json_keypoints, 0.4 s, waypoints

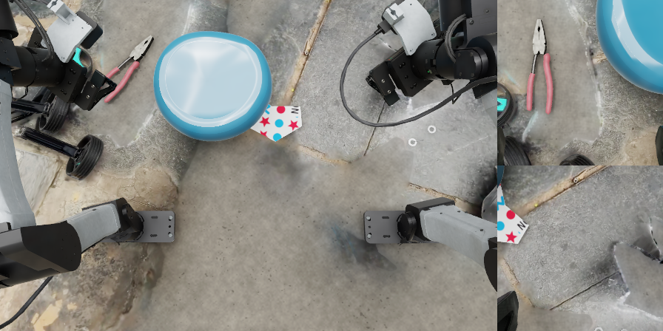R 281 -219 242, 36 25 -90, 61 -79 3, 98. L 278 321 244, 35 -25 -90, -61 -79 -2, 98. Camera 2 6 872, 16 4 -99, 0 -100 -4
{"right": {"points": [237.7, -248.1, 349.8, 245.0, -171.8, 240.1, 317.3, -265.3, 243.6]}, "left": {"points": [235.9, 351.1, 352.2, 241.8, 274.3, 242.8, 313.5, 368.2, 244.6]}}

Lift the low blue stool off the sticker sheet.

{"right": {"points": [264.2, -154.6, 289.9, 228.5, -86.2, 180.6, 338.5, -129.6, 181.5]}, "left": {"points": [263.3, 342.8, 291.4, 228.0, 273.4, 182.6, 337.9, 316.8, 183.4]}}
